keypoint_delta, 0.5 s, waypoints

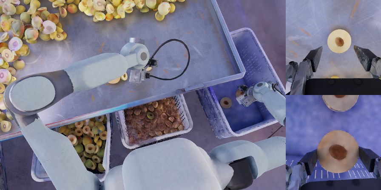R 605 1354 393, 8 96 26, -61 -16 78, 76. L 20 986 433, 17 93 33, -98 12 18, 67. Camera 1438, 0 96 27, 100 0 0

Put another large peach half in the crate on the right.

R506540505499500504505501498 L503537511506500497489503500
